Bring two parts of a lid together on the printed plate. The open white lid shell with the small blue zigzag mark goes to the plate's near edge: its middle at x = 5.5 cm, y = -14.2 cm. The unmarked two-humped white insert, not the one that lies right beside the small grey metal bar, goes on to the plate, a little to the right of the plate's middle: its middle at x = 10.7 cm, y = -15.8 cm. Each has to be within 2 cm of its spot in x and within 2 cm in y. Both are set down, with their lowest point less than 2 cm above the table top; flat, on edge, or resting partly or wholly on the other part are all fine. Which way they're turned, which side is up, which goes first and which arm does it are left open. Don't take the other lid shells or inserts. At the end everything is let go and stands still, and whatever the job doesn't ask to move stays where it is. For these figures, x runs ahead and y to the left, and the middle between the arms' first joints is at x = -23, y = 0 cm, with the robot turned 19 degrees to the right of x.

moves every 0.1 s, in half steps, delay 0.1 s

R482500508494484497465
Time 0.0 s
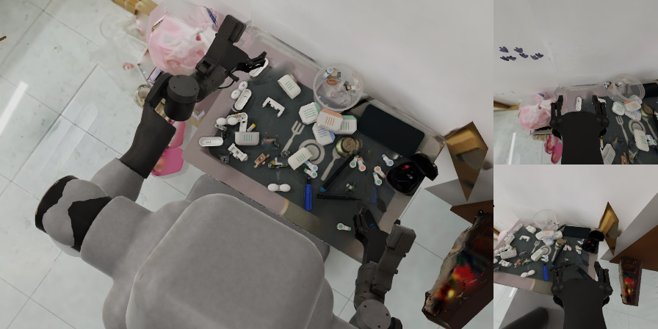C582 R575783258528557577594500466072e530714138 L505783356553556564579496439072e424745247

R462502515488470491465
R455500521487464489476
R454502520486464492494
R455502521487462489500
R456502523487462489500
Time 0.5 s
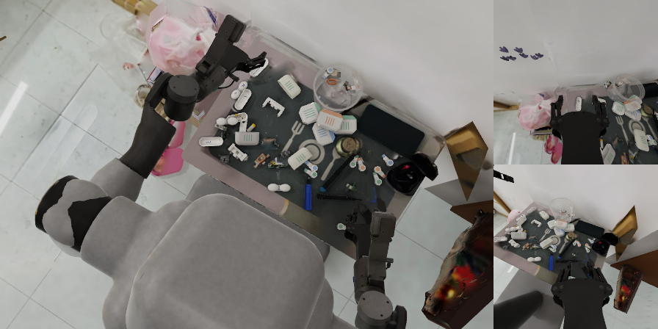C582 R566785261512565575599491492038e541715137 L505783356553556564579496439072e424745247

R455504521488462491500
R456504523488464491500
R456508520487464489500
R455506521487462489500
R456510520485462490500
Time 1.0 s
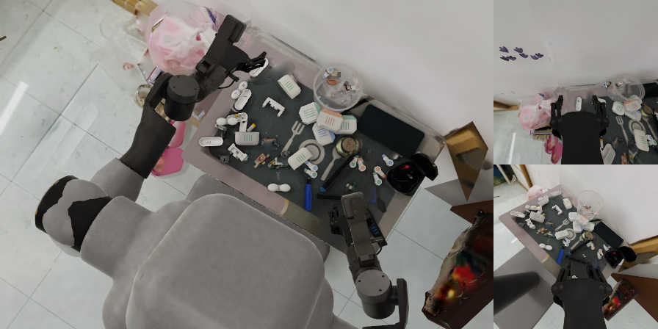C582 R555787265495574567595483526038e559720143 L505783356553556564579496439072e424745247

R457510522487462489500
R459514521487464489500
R457516518487464489500
R458516520487462489500
R458518520485462490500
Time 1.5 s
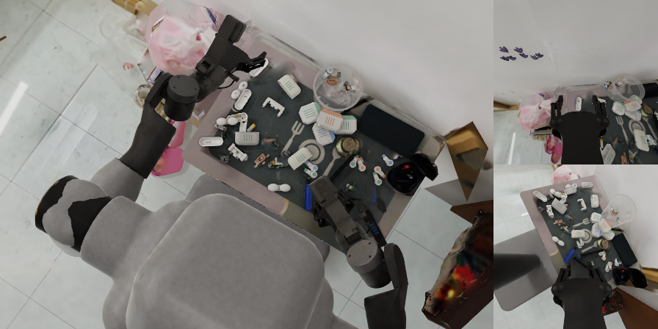C582 R544791269482583552580481557038e575726158 L505783356553556564579496439072e424745247

R463520519487464489500
R463522519487464489500
R462524518485462490500
R464524518485462490500
R468528516487464489500
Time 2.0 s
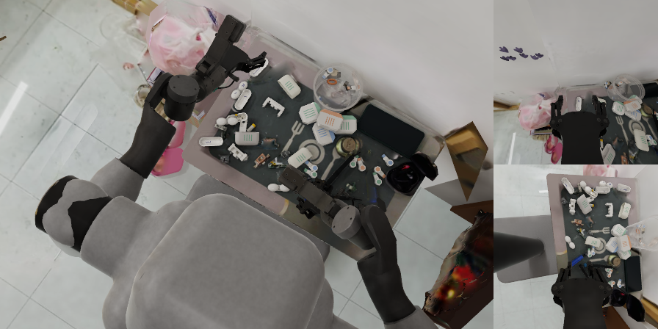C582 R535797272476591533555485582038e585731179 L505783356553556564579496439072e424745247

R468530516487464489500
R469532514487462489500
R472534516487462489500
R476538511484464488500
R481538511487466489500
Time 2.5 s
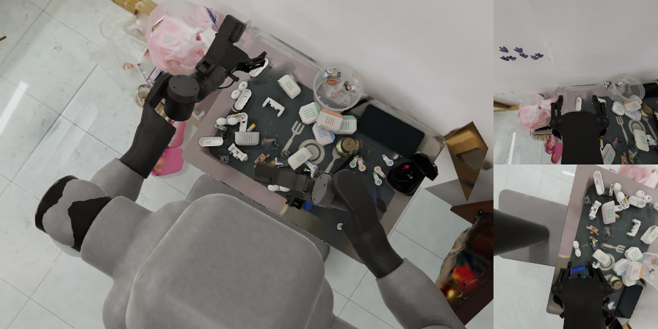C582 R527804275476596513524493597038e587733201 L505783356553556564579496439072e424745247

R491524508492478493500
R496524505495488496500e509484543
R497526502496492498500e509484536
R501526502497494495500
R497520502498496497500
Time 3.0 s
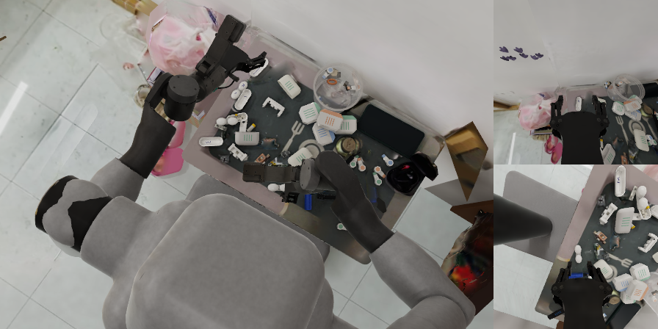C582 R524811277479598504509498600038e586731214 L505783356553556564579496439072e424745247

R497516502499496498500
R497514502499496498500e505490520
R498514501499496498500e507486524
R501512502499494498500
R500512500
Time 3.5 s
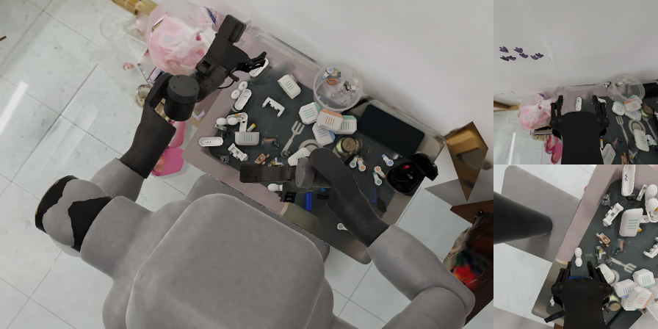C582 R523815277480598502505499600038e586730218 L505783356553556564579496439072e424745247

R498508501
R498504501
Re503494510
Re502494508
hold
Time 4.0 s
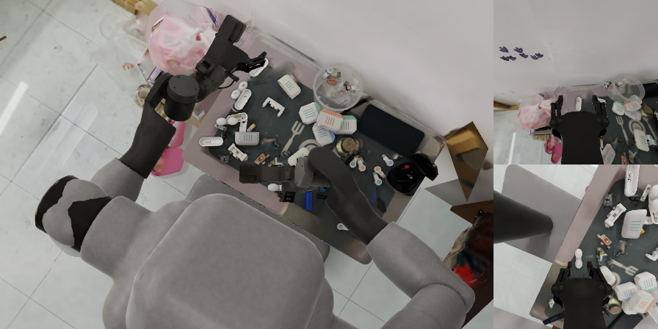C582 R523816277480598501504500600038e586730219 L505783356553556564579496439072e424745247

hold
hold
hold
R497506499
R498510501
R497512499499498498500
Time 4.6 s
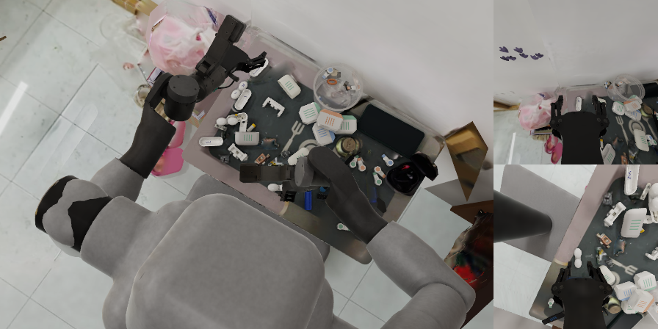C582 R523817277481598501504499600038e586730219 L505783356553556564579496439072e424745247

R495512499
R495512499
R497512499
R499514498e500496512
R497514499e500494512
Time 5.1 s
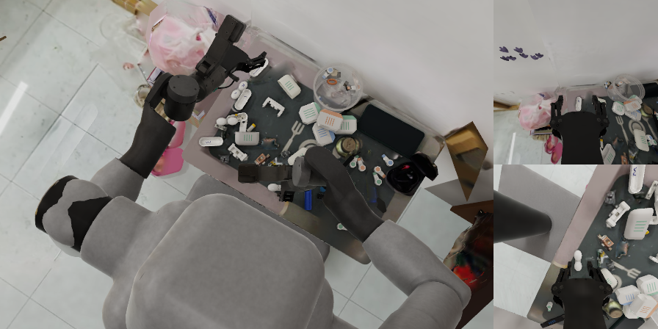C582 R522820277481598501504500600038e584730220 L505783356553556564579496439072e424745247

R501512502
R500510500
R500512500
R498512497
R498508497498498501471
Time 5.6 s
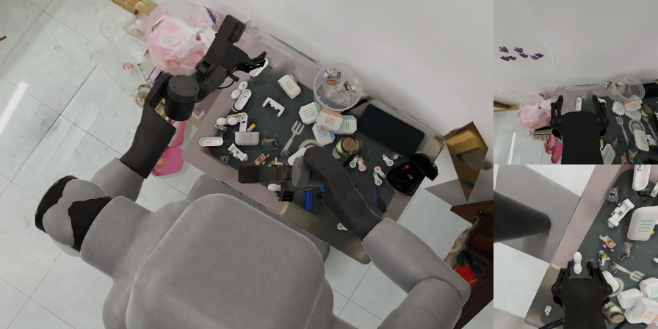C582 R523823278482598501504500600038e584730221 L505783356553556564579496439072e424745247

R496504498498498501471
R499500498500500500481
R499500498500500500491
R500500500500500500491
R500500500500500500491
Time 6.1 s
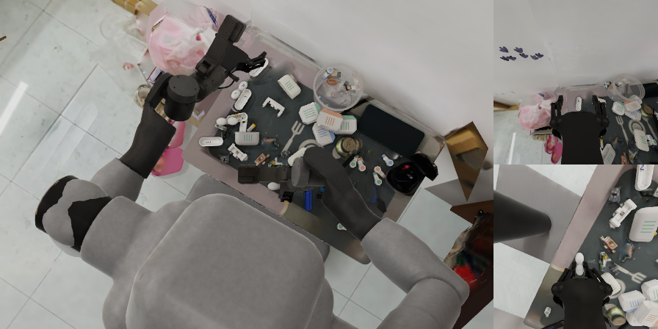C582 R522823277481598500503500600019e584730221 L505783356553556564579496439072e424745247

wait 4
R505476504500504500490
R511450507500510500490
R527444523502524499490
R538450534502534499490
R547462538502540499490
R552470542501540502490
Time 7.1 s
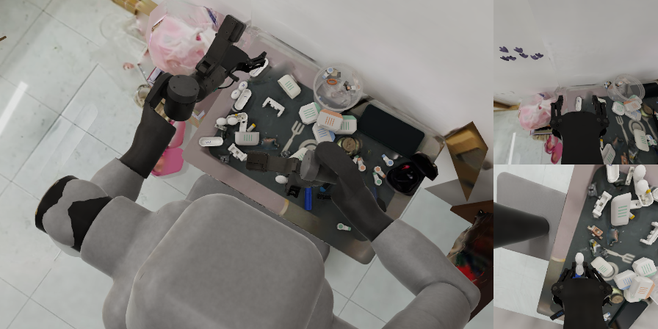C582 R528813281482598504522500598019e587728220 L505783356553556564579496439072e424745247

R553484541501540502490
R556492541500542500490
R554502538500540500490
R550506536500534500490
R535508524500526500490
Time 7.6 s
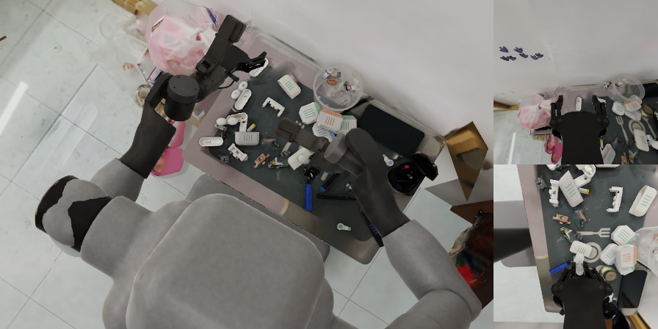C582 R541810291484598510554500584019e588729217 L505783356553556564579496439072e424745247

R524512518500516500490
R519518512498510501490
R518518511500508500490
R515514510500506500490
R508512507501504502490
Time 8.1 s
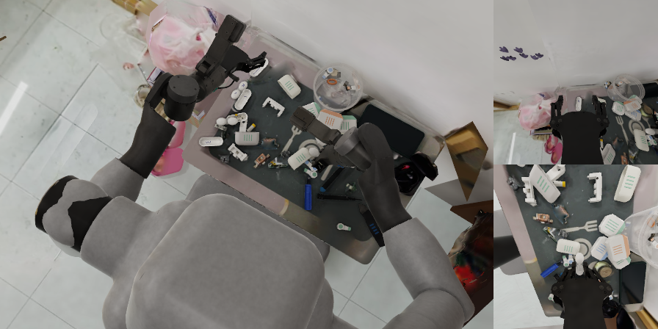C582 R547814295486598512563500578019e586731217 L505783356553556564579496439072e424745247

R509510508500504500490
R509510504498506501490
R508508507
R511508507
R507506505500504500490e489510497
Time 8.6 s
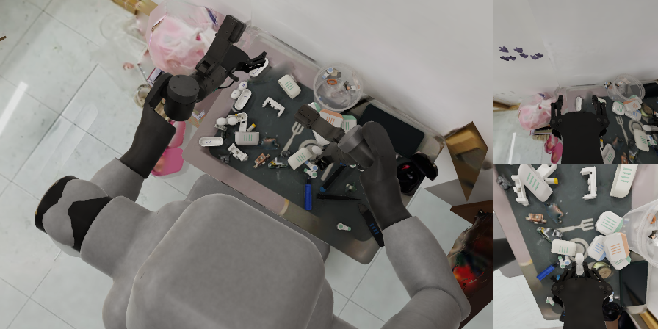C582 R549816297486598512565500576019e584732217 L505783356553556564579496439072e424745247

R506502503e490508494
hold
hold
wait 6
R500506500
R498510501
